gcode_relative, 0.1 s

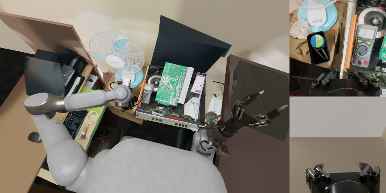R 333 -345 620, 43 -33 84, -18 -94 -28, 88. L 412 140 106, 28 -7 -96, 15 -98 11, 26. Camera 100 -7 1028, 36 8 -93, 23 -97 0

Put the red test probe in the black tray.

T2 G91 G1 X-2.7 Y-11.2 Z2.9 A0.3 B-0.3 C-4.0 S26.1
